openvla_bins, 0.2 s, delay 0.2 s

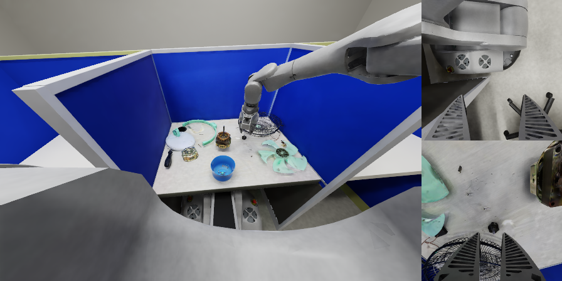R 230 -55 787, 14 52 84, -92 -24 30, 47. L -228 430 482, 4 63 77, -6 77 -63, 119. Base. Head 4 42. Camera 556, -3 -75 -66

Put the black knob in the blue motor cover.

128 128 128 128 128 128 99 128 128 128 128 128 128 252 128 128 128 128 128
